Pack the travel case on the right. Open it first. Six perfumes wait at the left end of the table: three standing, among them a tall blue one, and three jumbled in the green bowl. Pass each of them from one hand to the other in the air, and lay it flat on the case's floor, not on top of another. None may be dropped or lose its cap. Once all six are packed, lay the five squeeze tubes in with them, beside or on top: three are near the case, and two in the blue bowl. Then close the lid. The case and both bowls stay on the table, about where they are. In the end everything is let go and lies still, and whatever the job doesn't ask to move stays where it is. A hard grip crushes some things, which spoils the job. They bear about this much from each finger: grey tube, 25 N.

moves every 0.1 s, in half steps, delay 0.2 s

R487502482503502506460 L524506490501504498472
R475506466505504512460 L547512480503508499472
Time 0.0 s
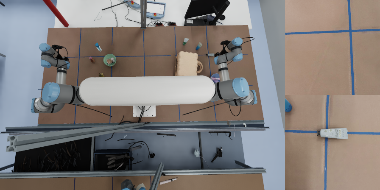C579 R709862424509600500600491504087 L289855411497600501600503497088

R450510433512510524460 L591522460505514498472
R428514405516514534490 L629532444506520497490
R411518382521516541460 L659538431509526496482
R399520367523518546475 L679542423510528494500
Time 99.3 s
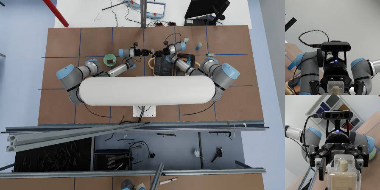C579 R524838419405521479500570571032 L521831425600501501502430429050

R606538466476526451490 L316560513515518553500
R612544460473530445490 L304570516517522561500
R614546456470532441490 L296574516520524565500
R615548455469532438490 L292576516521524568500
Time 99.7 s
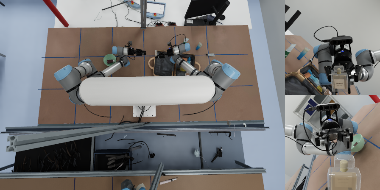C579 R535841416408535485518574565032 L502836427598518495509434425050

R616548453469532436490 L292576516521524568500
R616548453469532436490 L290576515520524569500
R617548451469532436490 L292574516520526569500
R617548451468532437490 L302570515518524564500
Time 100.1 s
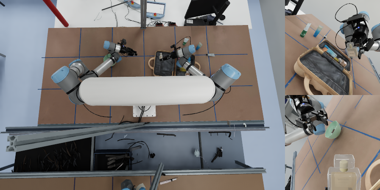C579 R547846412416554490541574553032 L481845429590543490517444419050

R615548450469532438490 L312566513515524560500
R615546450469532438490 L324560511514522555500
R615546450469532438490 L334556509513520552500
R615546450469532438490 L339556509513520552500
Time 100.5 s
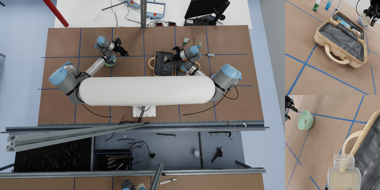C579 R562853405434575492569564535032 L455855431571569486523458412050

R617546451468532437490 L339556509515520553500
R618548449469532436490 L324560511516522556500
R619548448469532436490 L313566511517522561500
R619548446469532436490 L301568512518524564500
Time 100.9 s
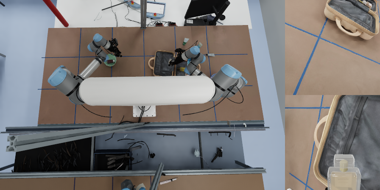C579 R575858400454588489587547517032 L436862433553584486524470408050

R619546446469532436490 L292570512519524567500
R612544446469530438490 L292570512519524567500
R606540450472528442490 L297568512517524566500
R588534458475522453490 L324558511515522558500
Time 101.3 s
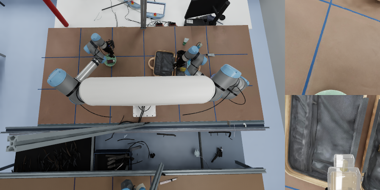C579 R587863395474595483596527502032 L416869435531594489522482404050

R572526466479518462490 L353548508512518550500
R549518476486512475490 L401532504507512533500
R531510485492508485490 L439522499505508521500
R516506491496504491490 L467512498502504510500
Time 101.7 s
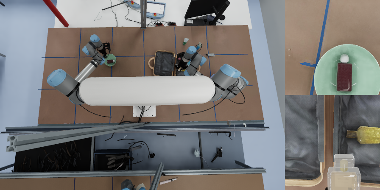C579 R599868389493596473599504489032 L392877437504600495516494401050

R507502495 L485506499
R504502497 L493504496
L497504496
L497504496
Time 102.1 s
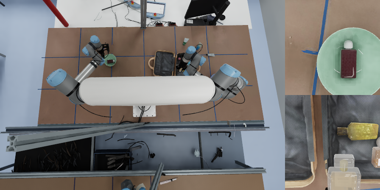C579 R601869388496596472599500487032 L389878437500600496514496401050

hold
hold
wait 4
R509518496 L510500498
R518536492 L518500496
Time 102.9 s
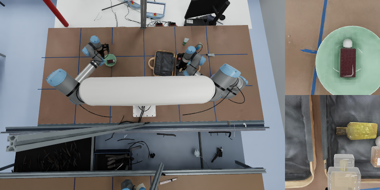C579 R601869388497596472599500487032 L388878437500600495514496401050

R539574482 L533502493
R554606475 L546502490
R560622473 L559504486498502499500
R560630473 L571506481
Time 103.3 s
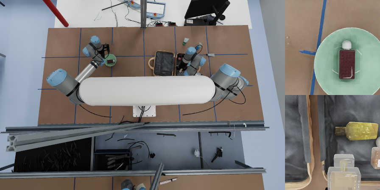C579 R604874387497596472599500488032 L390879436500600495514495401050

R546626477 L577510480
R534620484 L579514479
R522602489 L566524483
R513588493 L553532485498502499500
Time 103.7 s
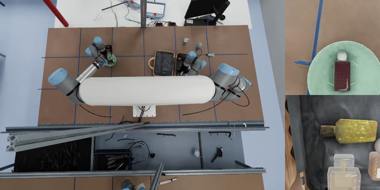C579 R610889384497596472599500488032 L399880434500600494513494401050

R509570496 L535534489
R505558498 L522534493
R503540499 L511524497
R503526499 L507516499
